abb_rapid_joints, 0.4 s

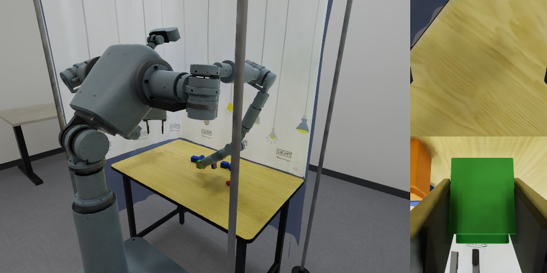R joints 39 95 -67 -85 -82 32 -8, 404 -17 60, 0 82 -57, -100 0 -1, 31. L joints -156 -98 93 -111 10 132 -42, 448 423 145, -1 1 -100, 68 -74 -1, 88. Camera -547 -847 686, 72 60 -34, 64 -77 0
T_ROB_R: MoveAbsJ [39.2,95.1,-67.2,-85.5,-81.7,32.1,-7.7], vmax, fine, tool0;
T_ROB_R: g_MoveTo 31.1;
T_ROB_L: MoveAbsJ [-156.1,-98.2,93.2,-110.8,9.8,131.5,-41.8], vmax, fine, tool0;
T_ROB_L: g_MoveTo 88.0;

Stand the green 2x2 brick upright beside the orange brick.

T_ROB_R: MoveAbsJ [39.0,95.4,-67.1,-85.1,-81.7,31.9,-7.1], vmax, fine, tool0;
T_ROB_R: g_MoveTo 23.9;
T_ROB_L: MoveAbsJ [-156.1,-98.4,93.5,-110.7,9.9,131.5,-42.0], vmax, fine, tool0;
T_ROB_L: g_MoveTo 87.0;
